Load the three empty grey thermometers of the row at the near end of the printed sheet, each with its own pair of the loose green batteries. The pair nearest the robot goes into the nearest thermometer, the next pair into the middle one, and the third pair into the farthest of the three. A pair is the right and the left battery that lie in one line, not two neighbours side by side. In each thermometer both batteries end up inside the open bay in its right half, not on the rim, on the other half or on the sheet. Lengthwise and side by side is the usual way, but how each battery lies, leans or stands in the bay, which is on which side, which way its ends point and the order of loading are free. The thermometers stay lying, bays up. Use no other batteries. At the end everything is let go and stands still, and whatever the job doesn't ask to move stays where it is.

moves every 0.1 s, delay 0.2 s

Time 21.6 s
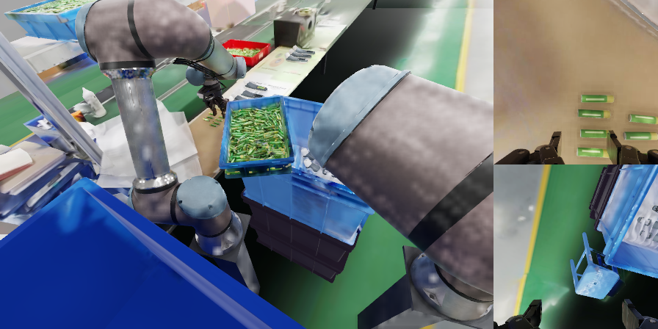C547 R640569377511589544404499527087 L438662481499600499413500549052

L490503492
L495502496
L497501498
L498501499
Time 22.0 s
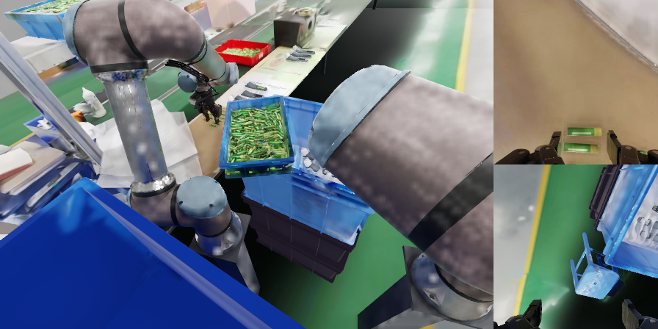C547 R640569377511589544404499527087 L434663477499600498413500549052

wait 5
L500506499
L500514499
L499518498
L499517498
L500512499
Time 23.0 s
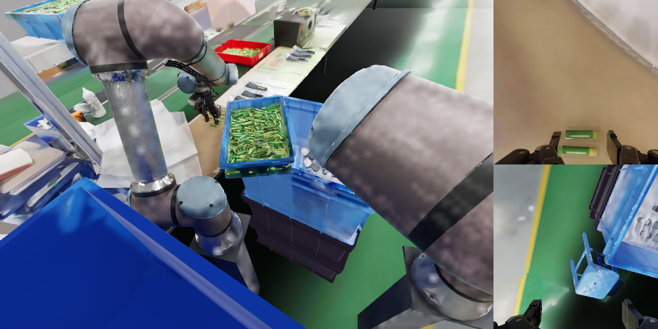C547 R640569377511589544404499527087 L433665477499600499413500549052

L500507499
L500504499
L500503500
L500502500
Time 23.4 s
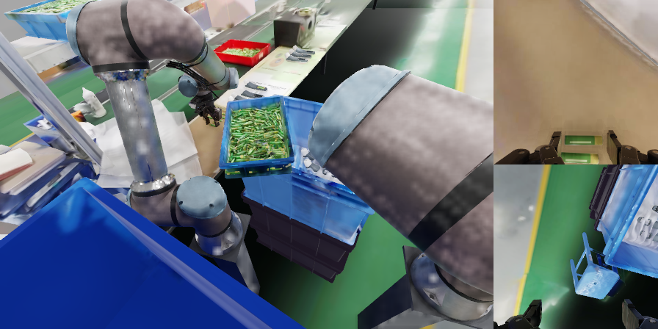C547 R640569377511589544404499527087 L433667477499600499413500549052

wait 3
L500501500500501500460
L500500500500501500460
L500500500500501500460
hold
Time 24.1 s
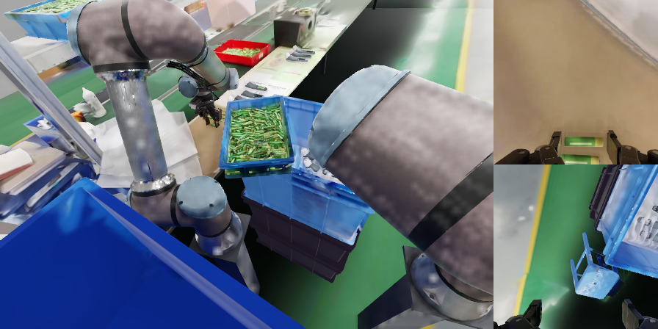C547 R640569377511589544404499527087 L433668477499600498413500550052

L500493500500500500460
L500487500500500500460
L501482500500500500460
L501477501
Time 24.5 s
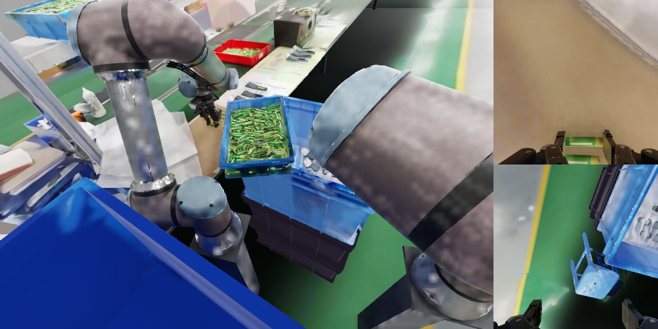C547 R640569377511589544404499527087 L433668476499600498413500550043

L501481501
L501486500
L500491500
L500495500
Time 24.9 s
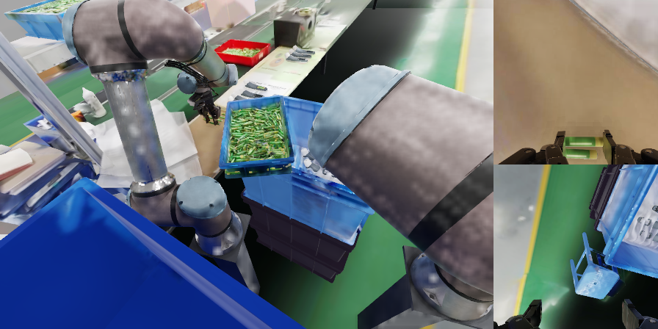C547 R640569377511589544404499527087 L433663476499600498413500550043

L500496501
L500497501
L501497501
L501498501
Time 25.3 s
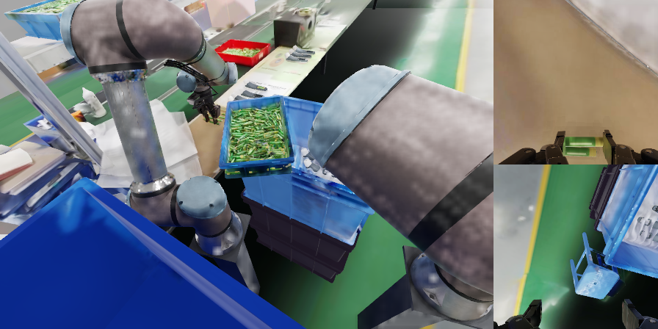C547 R640569377511589544404499527087 L433662477499600498413500550043

L501498500
L501498500
L500498500
L500498500
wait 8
L512498510
L543492534
L586485562501500499490
L626480581
L610483568
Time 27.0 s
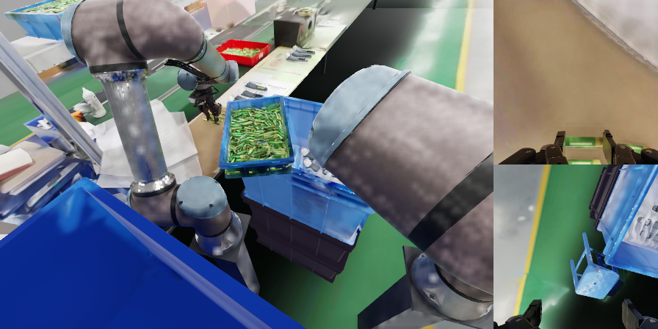C547 R640569377511589544404499527087 L438660481499600499413500550043

L620483563501501499490
L602487547
L575491532
L549495520
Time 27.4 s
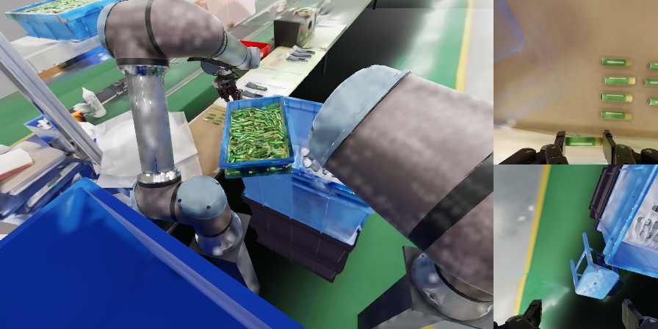C547 R640569377511589544404499527087 L466656498500600500414500550043

L527498511
L514500505
L507501503
L504501501
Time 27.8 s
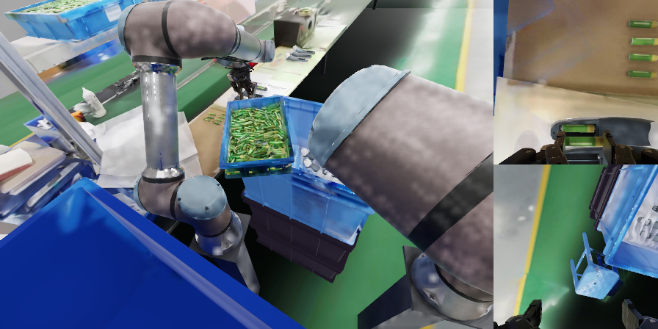C547 R640569377511589544404499527087 L478654503500600500414500551043

L502501501
L502501501
hold
L501502501
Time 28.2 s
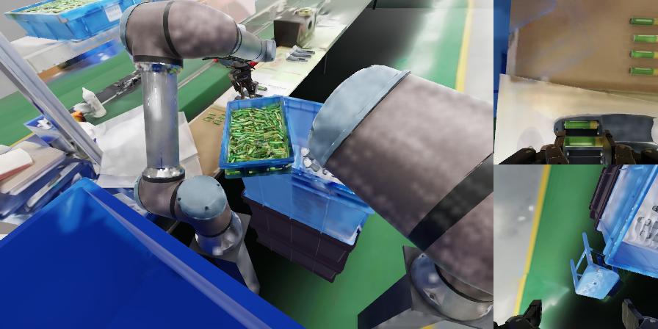C547 R640569377511589544404499527087 L479654503500600500414500551043

L501502500
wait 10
L500504501
L500514500
L500519500
L500517500
L500512500
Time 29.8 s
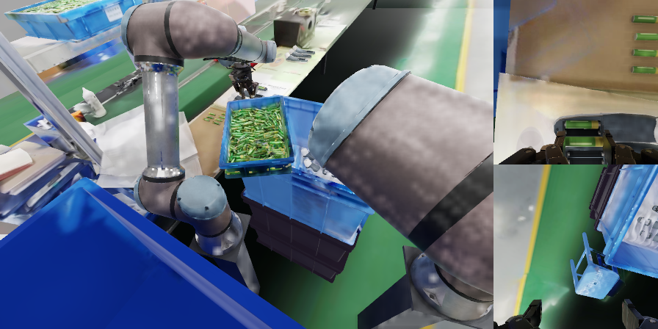C547 R640569377511589544404499527087 L479656503500600500414500551043

L500507500
L500503500
hold
hold
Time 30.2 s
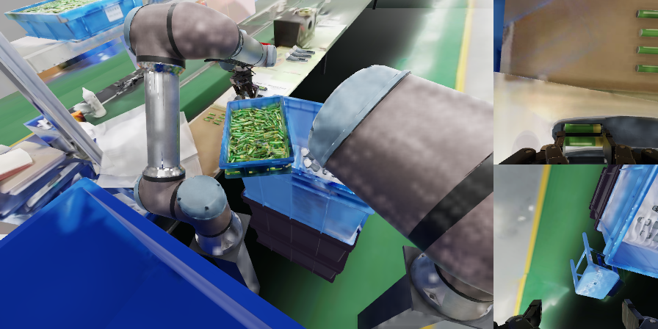C547 R640569377511589544404499527087 L479659503500600500414500551043

hold
hold
L500500500500501500514
L499499500500501500509
L499499500500501500509
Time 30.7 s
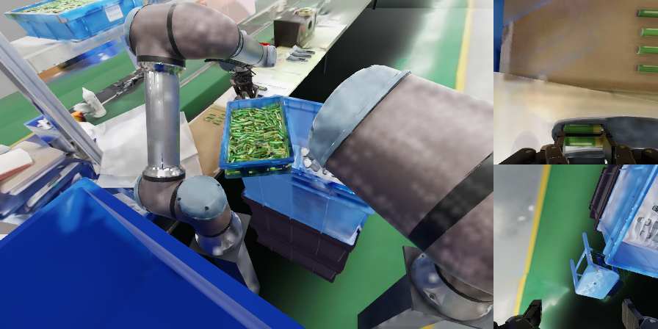C547 R640569377511589544404499527087 L479659503500600500414500551043

L500499500500501500509
L500493500500500500506
L500487500
L500481500
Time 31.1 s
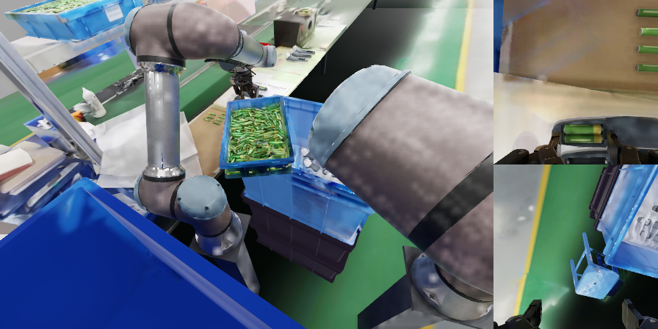C547 R640569377511589544404499527087 L479659503500600500414500551052

L500476501
L500478501
L500483501
L500489501
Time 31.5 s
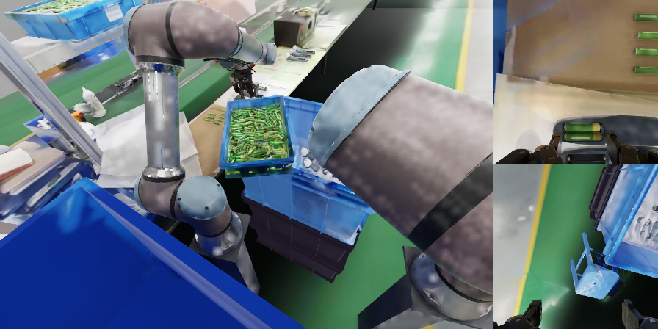C547 R640569377511589544404499527087 L479656503500600499414500551052

L500493501
L500495501
L500496501
L500496501
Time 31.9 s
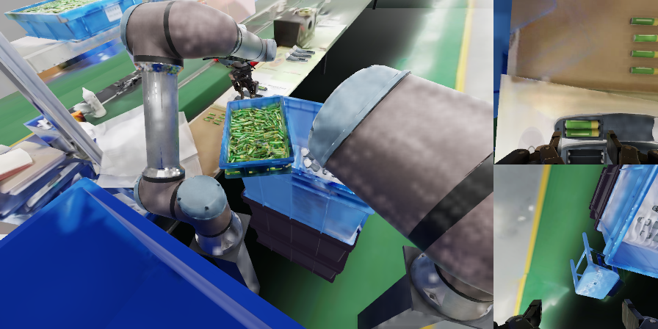C547 R640569377511589544404499527087 L479654503500600499414500551052

L500497501
L500498500
hold
hold
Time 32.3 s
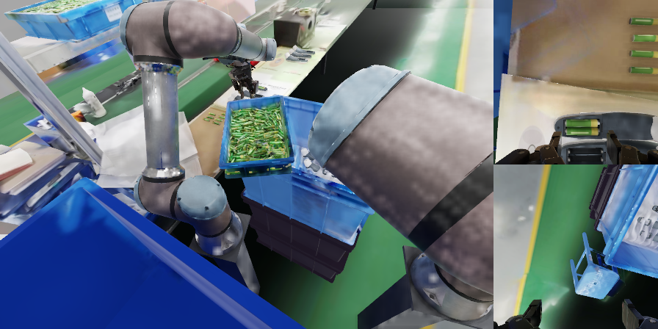C547 R640569377511589544404499527087 L479653503500600500414500551052

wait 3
L486504495
L453512483
L412522464500501500500
L379530443500502500500
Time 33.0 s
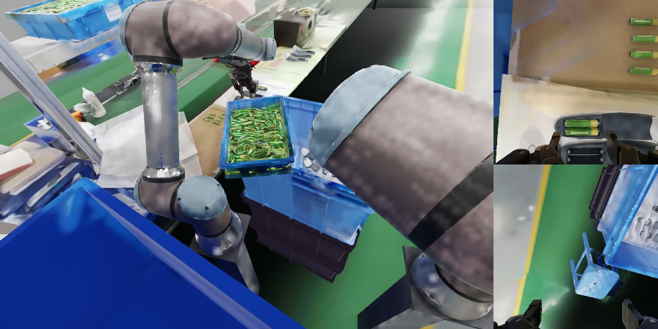C547 R640569377511589544404499527087 L477653503500600500414500551052

L396525449
L396526440
L417521446
L441515460
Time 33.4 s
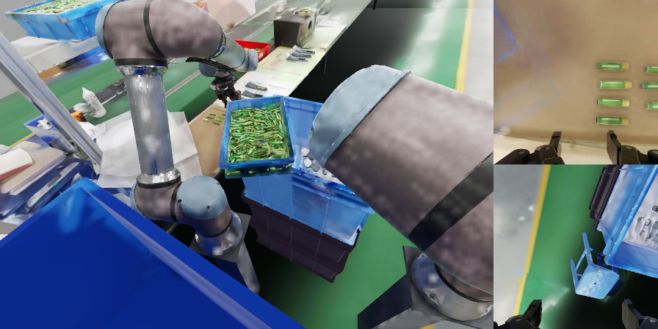C547 R640569377511589544404499527087 L452660491500600500415500552052

L463510473
L480505485
L490503493
L495501497
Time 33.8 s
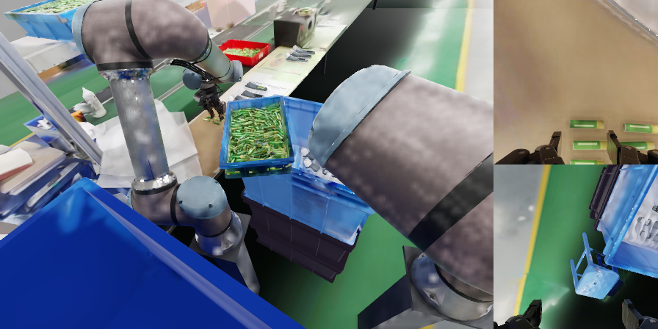C547 R640569377511589544404499527087 L438663482500600500415500552052

L497501499
hold
hold
hold
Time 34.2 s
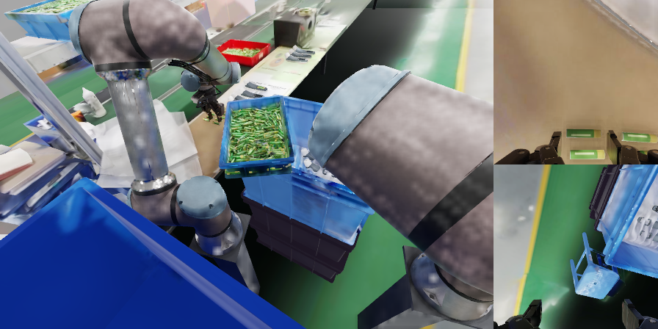C547 R640569377511589544404499527087 L437663481500600500415500552052

hold
L499505500500501500500
L499513499
L499518498500502500500
L499517498
L500512498
L500508499
L500505499
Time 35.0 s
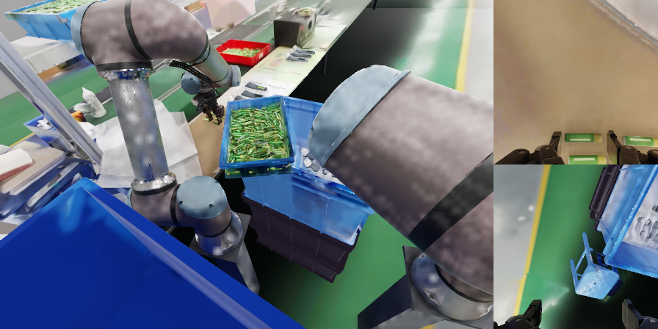C547 R640569377511589544404499527087 L437667481500600500416500554052

L500503500
L500502500
hold
hold
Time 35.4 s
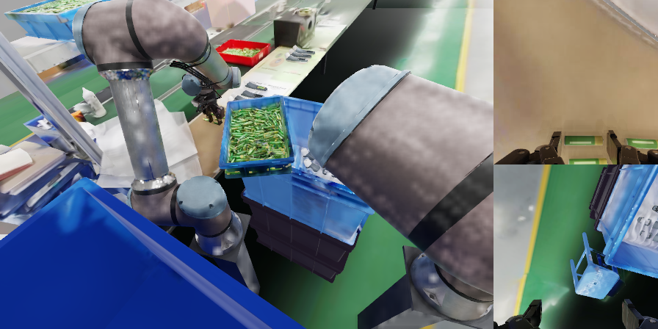C547 R640569377511589544404499527087 L437667481500600500416500554052

L500501500500500500460
L500501500500500500460
L500500500500500500460
hold
L500494500500500500460
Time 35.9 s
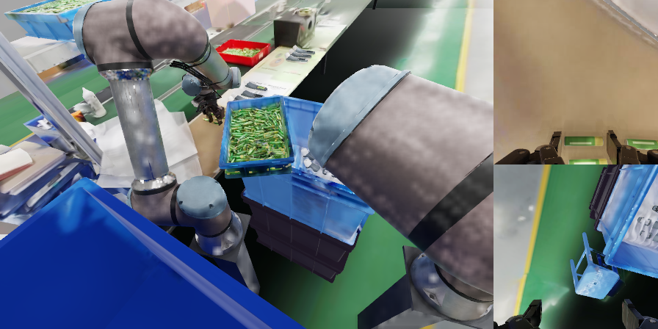C547 R640569377511589544404499527087 L436668481500600500416500554043

L500488500500500500460
L500487499500500500460
L503482499
L506481497
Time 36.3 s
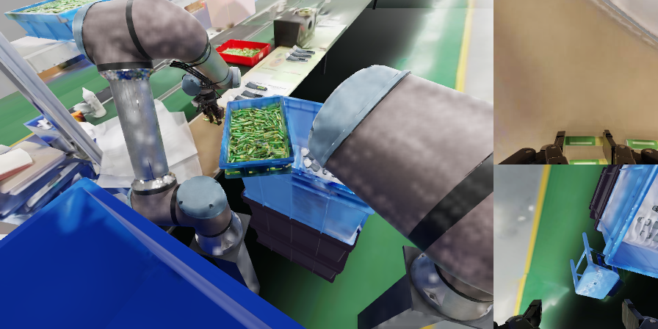C547 R640569377511589544404499527087 L436667480500600500416500554043

L509480496
L511479495
L512478494
L512478493
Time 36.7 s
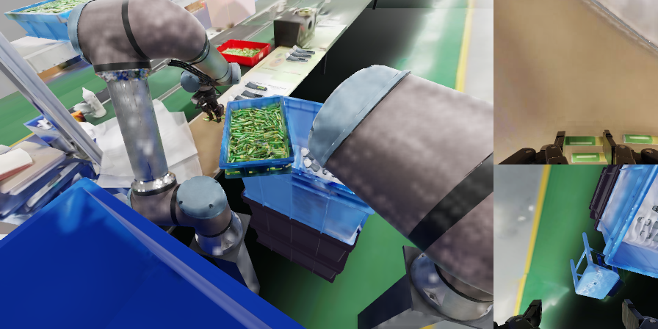C547 R640569377511589544404499527087 L438662480500600500416500554043

L510482494
L507487495
L505492497
L503496498
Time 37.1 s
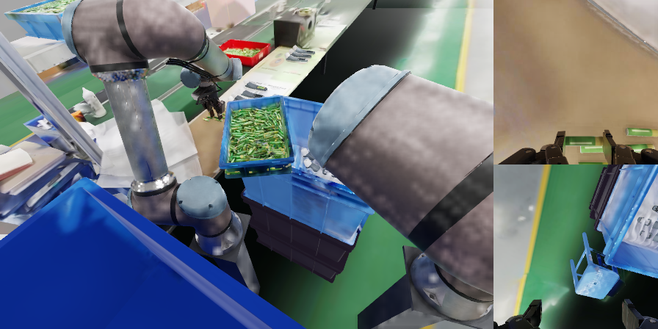C547 R640569377511589544404499527087 L440658478500600500416500554043

L502498499
L501499499
hold
hold
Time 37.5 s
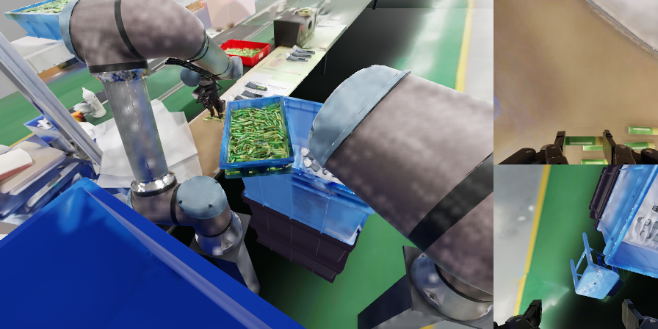C547 R640569377511589544404499527087 L441657478500600500416500554043

hold
L509498509
L530496532500499500490
L560493562500498500490
L591493586499497500490
L580495574499497500490
L596496577500497500490
L598499570500497500490
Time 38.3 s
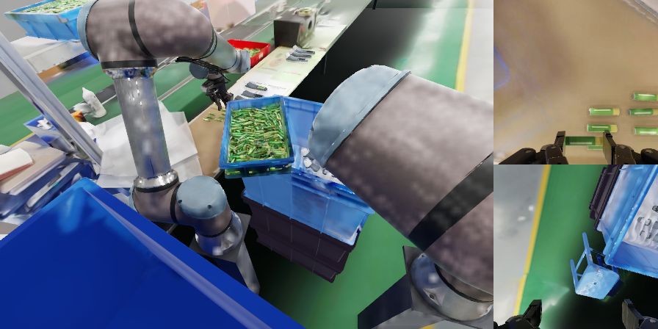C547 R640569377511589544404499527087 L455655493500600500415500553043

L588500558500497500490
L565501541
L541501525
L522502513
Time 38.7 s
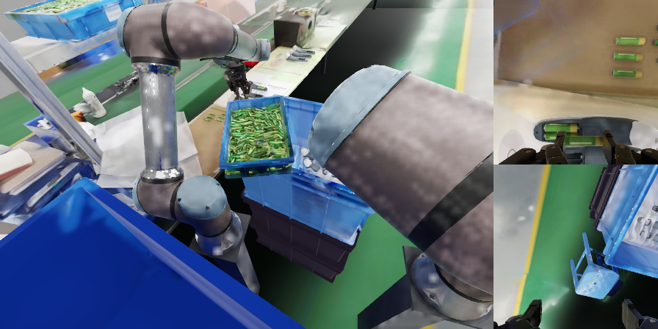C547 R640569377511589544404499527087 L477654509500600500414500550043

L511502506
L505502503
L503502502
L502502501
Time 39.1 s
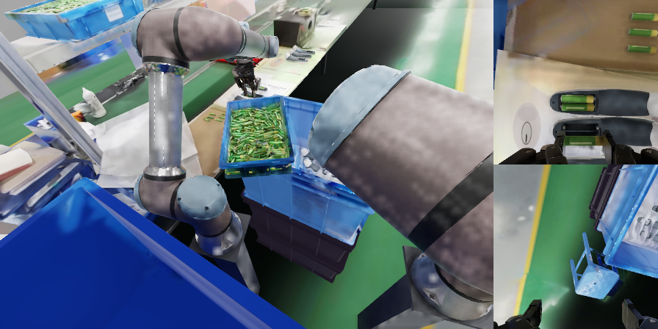C547 R640569377511589544404499527087 L482654512500600500413500550043

L501502501
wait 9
L499504498
L497514495500501500490
L496519493500502500490
L496518494
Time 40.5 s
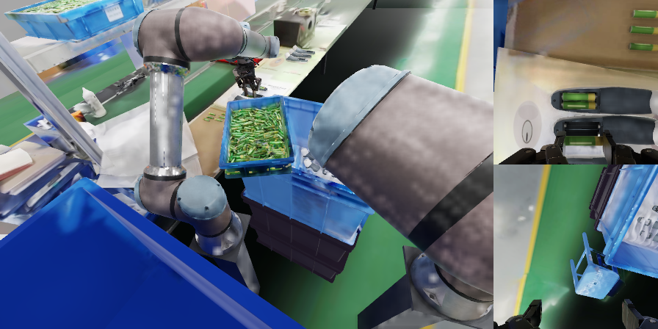C547 R640569377511589544404499527087 L482655512500600500413500550043

L497513495
L498508497
L499504498
L499502499
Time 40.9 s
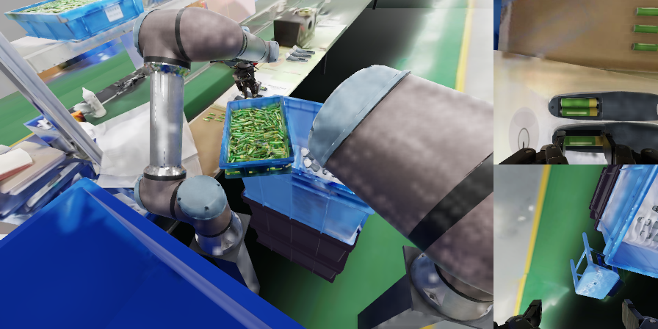C547 R640569377511589544404499527087 L482659511500600500414500551043

hold
hold
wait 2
L500500500500500500514
L500500500500500500509
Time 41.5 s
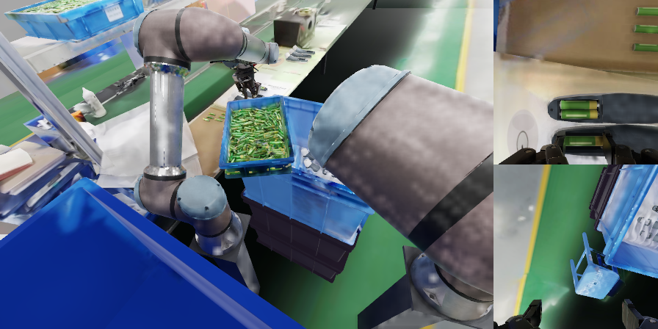C547 R640569377511589544404499527087 L481659510500600500414500551043

L500500500500500500509
L500500500500500500509
L500500500500500500506
hold
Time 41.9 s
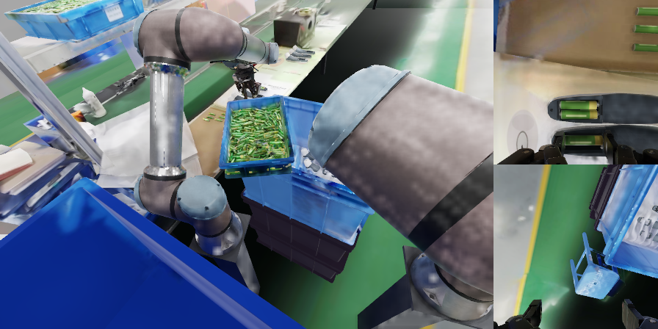C547 R640569377511589544404499527087 L481659510500600500414500551053

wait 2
L497483494
L489454481
L485439474
L486445477
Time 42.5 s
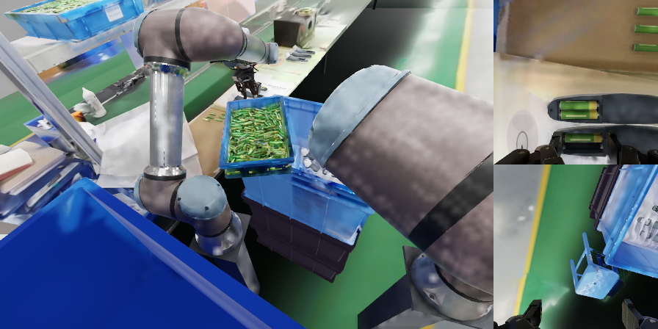C547 R640569377511589544404499527087 L481658509500600499414500551052

L490461483
L494477490
L497488495
L499494498
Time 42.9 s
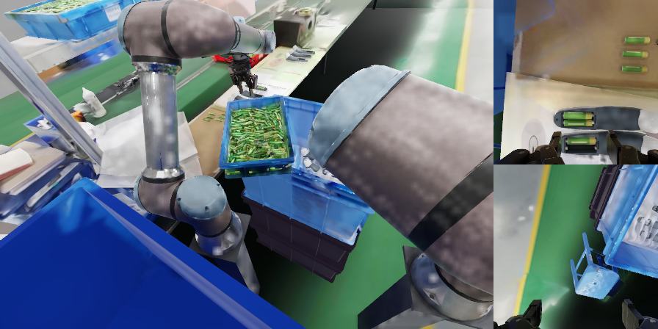C547 R640569377511589544404499527087 L478646504500600500414500551052

hold
L501502501
L501504502
L501504502
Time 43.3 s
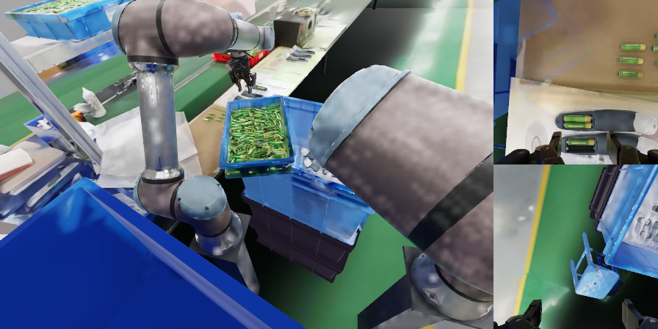C547 R640569377511589544404499527087 L477643503500600500414500551052

L501504502
L501504502
L501504502
L501504502
L501504501
L501502501
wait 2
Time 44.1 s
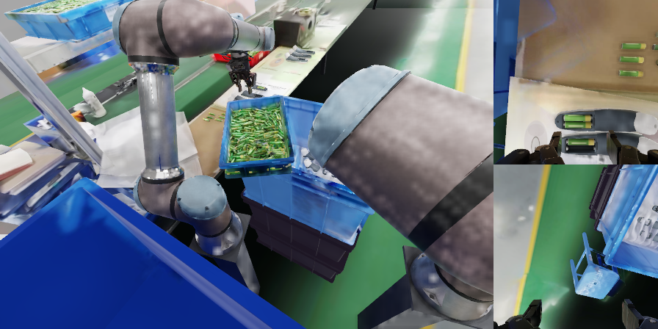C547 R640569377511589544404499527087 L477644504500600500414500551052

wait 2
L464514497495501505500
L386542483483503514500
L387541483483503514500
L403534484486503512500
L364544465477505514500
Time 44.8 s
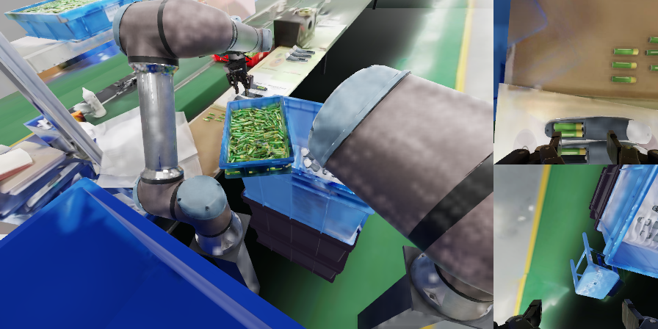C547 R640569377511589544404499527087 L464650502494600493415498552052

L393534470482504511500
L381536461478505511500
L414526469484503507500
L442517477488502505500
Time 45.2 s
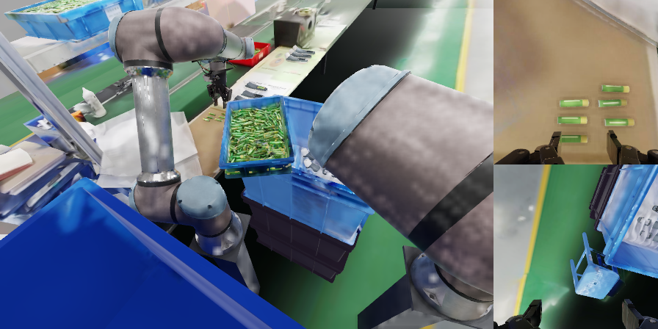C547 R640569377511589544404499527087 L436659496483596478417498555052

L466510486493501502500
L483505493496501501500
L491502496
L496501498
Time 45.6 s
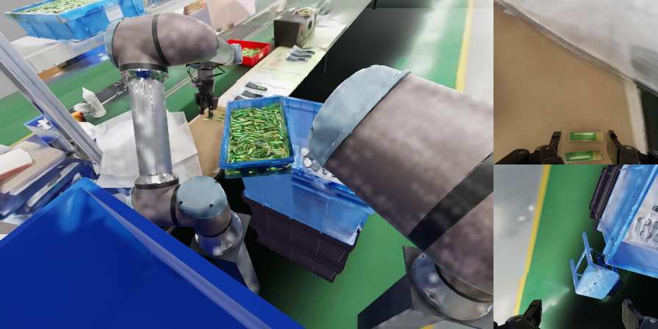C547 R640569377511589544404499527087 L423663491479593470418500557052

L498500499
hold
hold
hold
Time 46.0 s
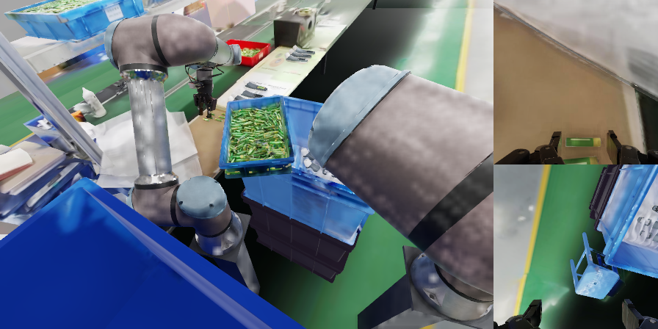C547 R640569377511589544404499527087 L422663490479593469418500557052

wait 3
L499505499
L499514499
L500518499
L500517499
L500512499
L500507499
L500504500
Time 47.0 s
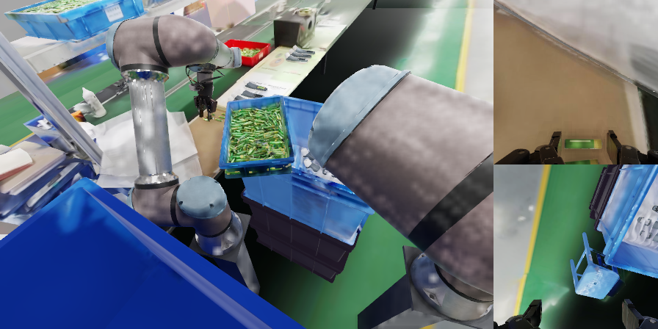C547 R640569377511589544404499527087 L422667490479593469418500557052

L500502500
hold
hold
hold
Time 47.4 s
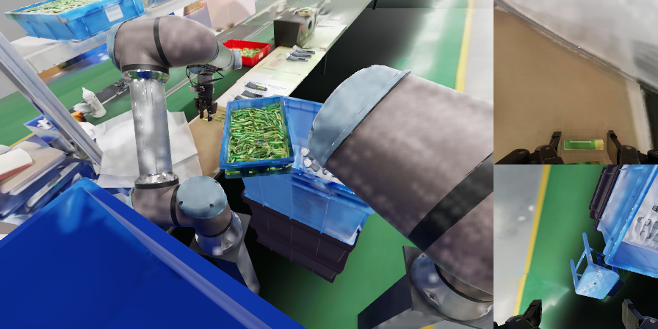C547 R640569377511589544404499527087 L422668490479593469418500557052

hold
L500499500500501500460
L500499500500501500460
L500499500500501500460
hold
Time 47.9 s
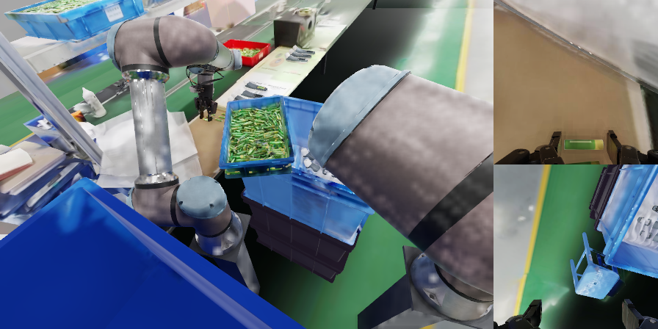C547 R640569377511589544404499527087 L422668490479593469418500558052

L501499500500500500460
L501499500501500500460
L513474495501500500460
L535429482
